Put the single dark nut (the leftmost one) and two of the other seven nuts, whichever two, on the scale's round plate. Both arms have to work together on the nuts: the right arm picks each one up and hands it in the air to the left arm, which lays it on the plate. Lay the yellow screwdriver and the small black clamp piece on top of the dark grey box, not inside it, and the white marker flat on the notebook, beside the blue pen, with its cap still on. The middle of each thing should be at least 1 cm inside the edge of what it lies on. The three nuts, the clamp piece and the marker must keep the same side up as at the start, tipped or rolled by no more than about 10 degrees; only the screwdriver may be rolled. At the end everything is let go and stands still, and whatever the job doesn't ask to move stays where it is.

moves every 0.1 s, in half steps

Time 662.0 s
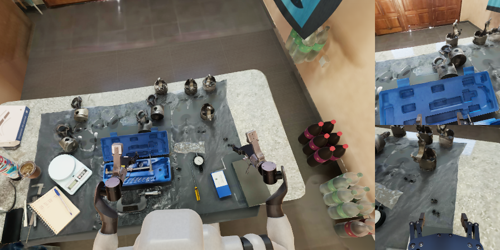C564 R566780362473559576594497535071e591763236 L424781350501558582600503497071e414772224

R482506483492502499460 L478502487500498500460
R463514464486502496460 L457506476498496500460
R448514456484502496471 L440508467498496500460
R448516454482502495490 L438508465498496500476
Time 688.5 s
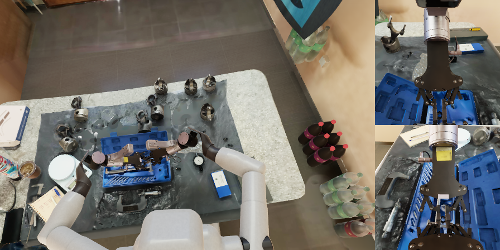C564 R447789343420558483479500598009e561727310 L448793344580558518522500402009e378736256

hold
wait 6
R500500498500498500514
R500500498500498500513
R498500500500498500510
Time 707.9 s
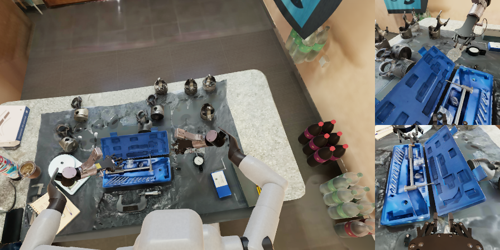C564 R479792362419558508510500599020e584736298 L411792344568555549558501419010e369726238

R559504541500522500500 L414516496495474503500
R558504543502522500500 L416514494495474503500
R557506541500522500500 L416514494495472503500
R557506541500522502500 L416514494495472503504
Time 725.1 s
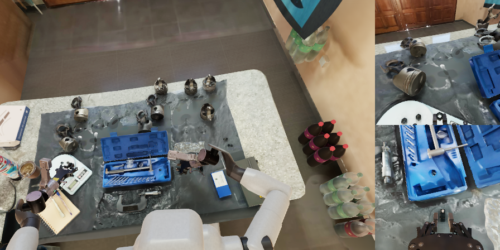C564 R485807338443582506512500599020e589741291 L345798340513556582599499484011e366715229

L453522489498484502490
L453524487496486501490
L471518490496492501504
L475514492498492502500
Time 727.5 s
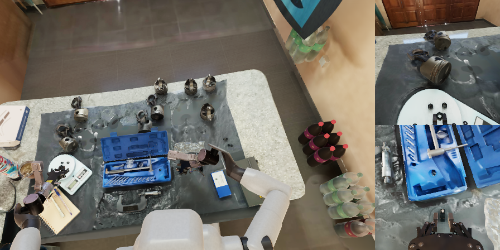C564 R485807338443582506512500599020e589741291 L331803338499558582600500501011e367721229

L500500500500500500490
R498512502500502500500 L500510500
R493520503500504500500 L500518500500500500504
R494524501500506500500 L502520500
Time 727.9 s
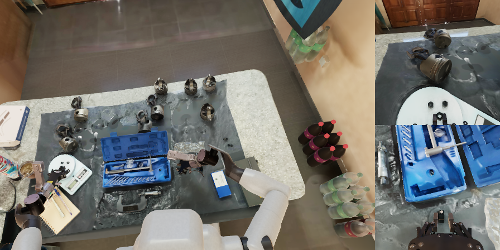C564 R485809339444582508514500599020e588742291 L331805338499558582600500501011e368722230

R494516499 L500510502500500500490
R496514497 L500508502
R496514499 L500508502502500500504
R496512499 L502510502
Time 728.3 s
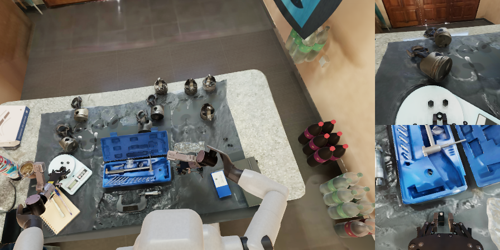C564 R484812339444582508515500599020e587743291 L330807338499558582600500501011e368724230

R496514497 L502506502500500500490
R496516497
R496516497 L502500500500500500504
R498508498
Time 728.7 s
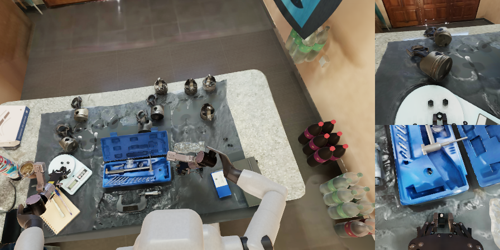C564 R483814339444582508515500599020e586744291 L330808338499558582600500501011e368724230

R498504498 L502500500500500500490
hold
L500500500500500500504
hold
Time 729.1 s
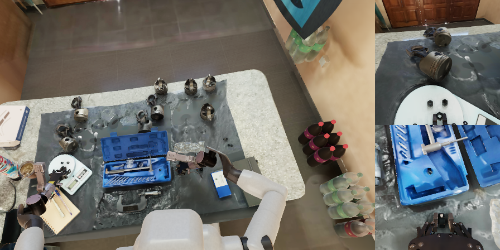C564 R483814339444582508515500599020e586744290 L331808338499558582600500501011e368724230

hold
L500500500500500500490
hold
L500500500500500500504
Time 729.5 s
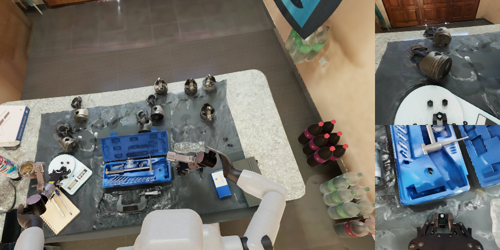C564 R483814339444582508515500599020e586744290 L331808338499558582600500501011e368724230

R500500500500500500485 L500500500500500500514
R500500500500500500485 L500500500500500500509
R500500500500500500491 L500500500500500500505
hold
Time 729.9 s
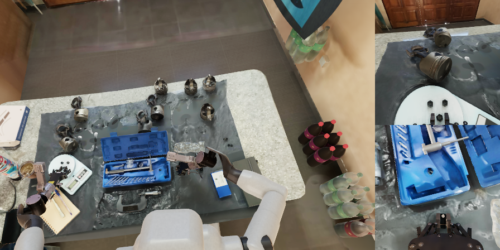C564 R483814339444582508515500599011e586744290 L331807339499557582600500501019e368724230

hold
hold
R510464497 L500472484500500500540
R521428497500502500490 L501442468500500500540
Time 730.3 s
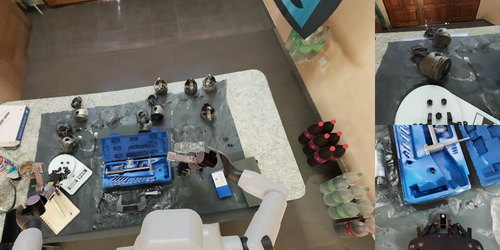C564 R484813337444582508515501599011e587744290 L331806337499557582600499501030e368722229

R538426500 L496430457500502502540
R551446497502504500490 L501440452498502502520
R543472496 L503466462498502502509
R547482495500508500490 L503488482
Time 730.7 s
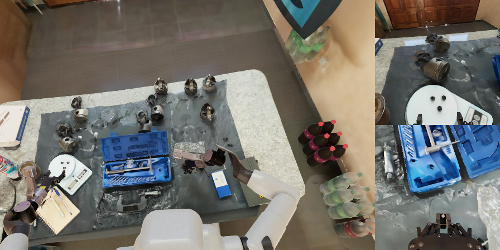C564 R492802337444582510517500599011e595738287 L330794329499557582600500501069e366704226

R560486489500510500490 L503500496
R574490489500512500490
R572492488500512500490
R574496489500512500490
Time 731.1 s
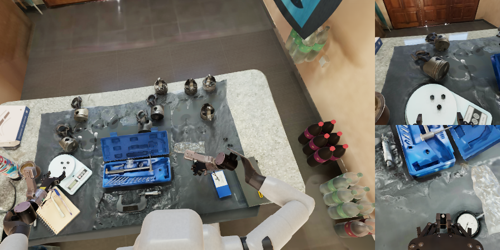C564 R506800335445582515525500597011e606733278 L330794329499558582600500501070e366703226

R572498488500512500490
R574500489500512500490e540474447
R574498489500510500490e538470447
R575500487498510500490
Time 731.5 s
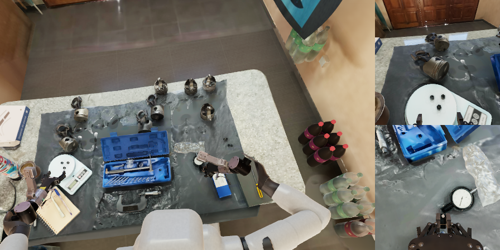C564 R521800333445582519533500595011e614727268 L331794329499558582600500501070e366703226

R573500486498510498490
R574500489500512498490
R572498488500512500490
R575500487500510500490
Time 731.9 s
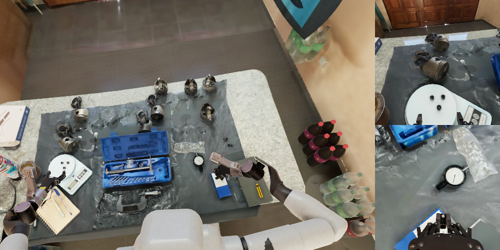C564 R535800330447582523540500592011e619717259 L331794329499558582600500501070e366703226

R575500487500510498490
R577500487498512498490
R575500487498510498490
R577502487500510498490
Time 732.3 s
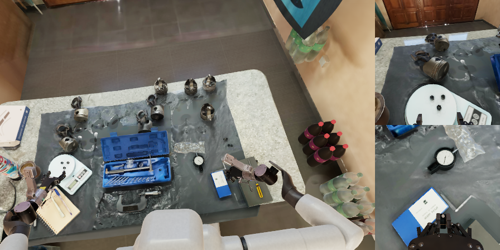C564 R549799328449582527546500589011e622706253 L331794329499558582600500501070e366703226

R577504487500512498490
R550504491498508498490
R542504492498508500490
R542502492500508502490
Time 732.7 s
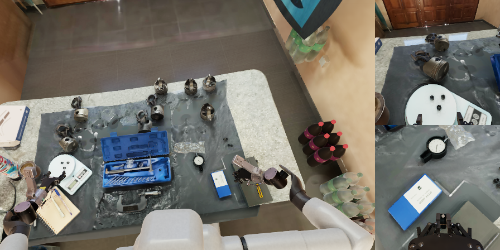C564 R559800327450581530551500586011e622699250 L331794329499558582600500501070e366703226

R550504491498510498490
R529502494498506498490
R523502495
R523504495
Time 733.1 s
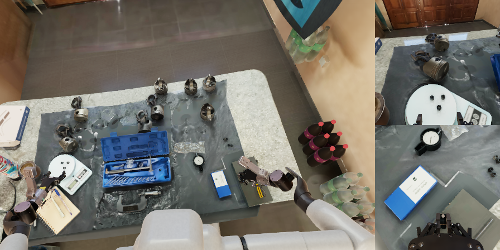C564 R565800326452582531554500584011e622696248 L331794329499558582600500501070e366703226

R525506496500504500490
R519506497
R517504496
R516502498
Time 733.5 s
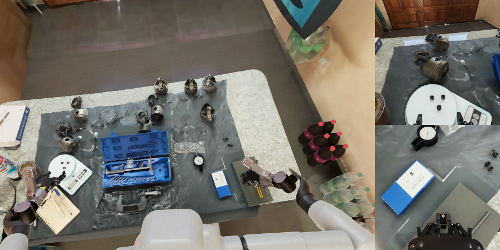C564 R569801325452582532555500583011e622694248 L331794329499558582600500501070e366703226

R516502498
R517504496
R510502497
R504502499
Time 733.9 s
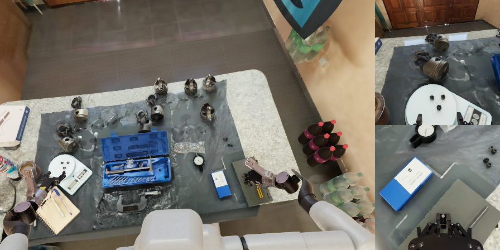C564 R571802325452582532556500583011e622694248 L331794329499558582600500501070e366703226

hold
hold
R502510500498502500490
R502518500
R500520498
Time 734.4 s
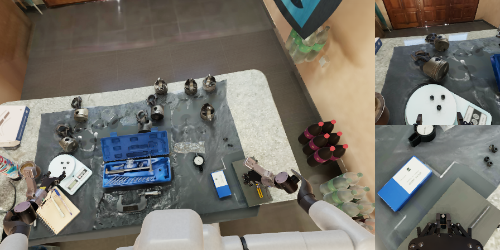C564 R571803325452582532556500583011e622695248 L331794329499558582600500501070e366703226

R500518498
R500510498500500498514
R502504498500500500511
R500500498500500500509
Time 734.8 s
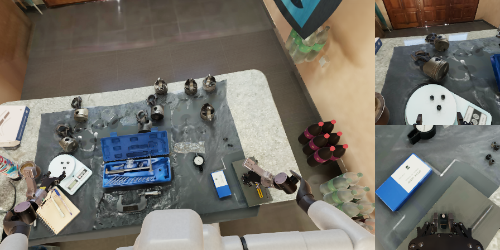C564 R571805325453582532556500583021e622696249 L331794329499558582600500501070e366703226

hold
hold
hold
R507468495500500500540
R514436490500500500540
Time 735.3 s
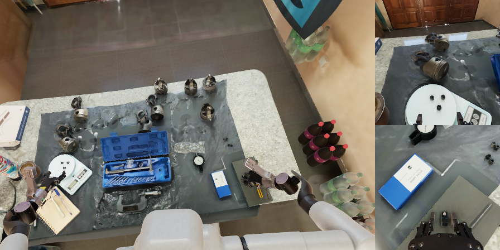C564 R572804324453582532556501583033e622694248 L331794329499558582600500501070e366703226

R530426486502500500537
R539430479502500500518
R529460484500500498508
R508486497
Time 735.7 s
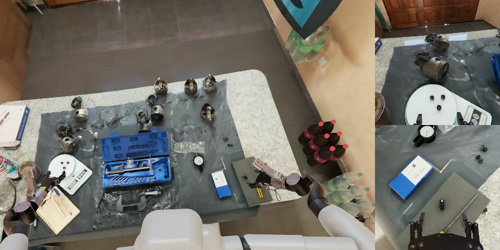C564 R578791320453582532556500583069e620682242 L331794329499558582600500501070e366703226

R496498501
hold
hold
hold
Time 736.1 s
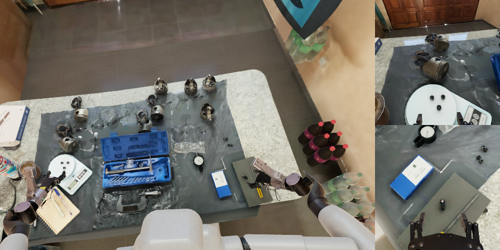C564 R578791320453582532556500583069e620682242 L331794329499558582600500501070e366703226

hold
hold
hold
hold
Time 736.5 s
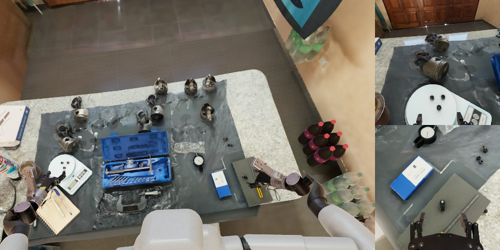C564 R577791320453582532556500583069e620682242 L331794329499558582600500501070e366703226

hold
hold
hold
hold
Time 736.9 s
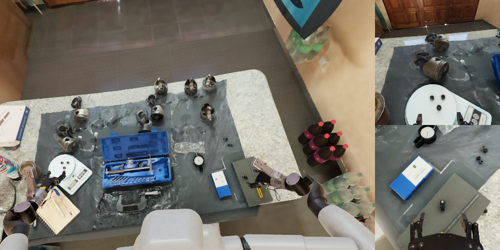C564 R577791320453582532556500583069e620682242 L331794329499558582600500501070e366703226

done
